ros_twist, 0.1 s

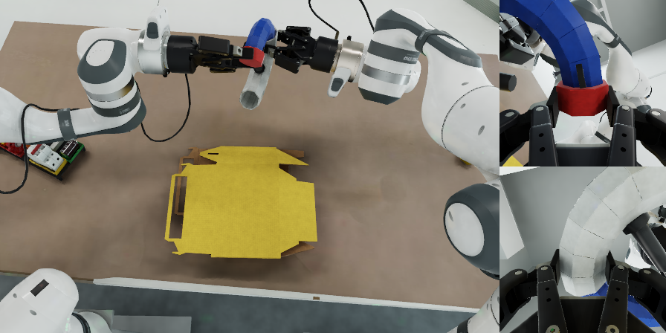R 661 -2 279, 22 98 0, -96 22 15, 49. L 538 30 357, -4 -100 6, -36 8 93, 48. Camera 8 1 965, 43 2 -90, 7 -100 2

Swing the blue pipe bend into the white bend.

right_twist: {linear: {x: 0.000, y: 0.000, z: 0.000}, angular: {x: 0.00, y: 0.00, z: 0.00}}
right_gripper: {position: 0.009}
left_twist: {linear: {x: 0.048, y: -0.010, z: 0.018}, angular: {x: 0.13, y: 0.62, z: 0.01}}
left_gripper: {position: 0.008}
